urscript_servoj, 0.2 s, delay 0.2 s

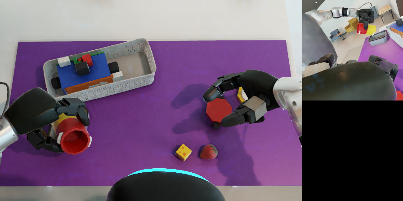R joints -43 -50 32 11 35 49 46, 283 -86 158, -44 89 -4, 77 36 -52, 70, tips -33 40 137, -36 122 128, -56 41 57. L joints -14 86 -44 7 -7 -46 6, 216 185 134, -20 -55 -81, 74 -62 24, 54, tips 7 52 133, 7 116 137, 44 42 57. Camera 13 6 855, 37 4 -93, 8 -100 -1
servoj([-0.7448, -0.8787, 0.5646, 0.1843, 0.6038, 0.8622, 0.7947]) # right
rq_move(64) # right
set_thumb([-0.033, 0.040, 0.137]) # right
set_index([-0.036, 0.122, 0.128]) # right
set_middle([-0.056, 0.041, 0.057]) # right
servoj([-0.2360, 1.5073, -0.7726, 0.1256, -0.1144, -0.8074, 0.1078]) # left
rq_move(110) # left
set_thumb([0.007, 0.052, 0.133]) # left
set_index([0.007, 0.116, 0.137]) # left
set_middle([0.044, 0.042, 0.057]) # left

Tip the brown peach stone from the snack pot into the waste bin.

servoj([-0.7362, -0.8817, 0.5497, 0.1607, 0.6017, 0.8594, 0.7805]) # right
rq_move(50) # right
set_index([-0.035, 0.121, 0.128]) # right
servoj([-0.1938, 1.3424, -0.7863, -0.3020, -0.3565, -0.1831, 0.3223]) # left
rq_move(227) # left
